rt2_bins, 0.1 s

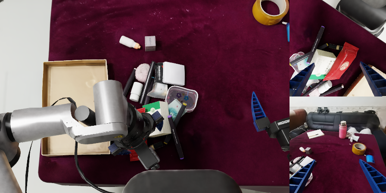R 343 -322 246, 94 24 -26, 25 -97 -1, 102. L 243 20 122, -12 -25 -96, -56 82 -14, 102. Camera 127 18 1151, 23 -1 -97, -2 -100 0

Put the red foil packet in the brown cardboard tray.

0 128 128 128 128 128 128 0 126 130 121 137 121 105 0
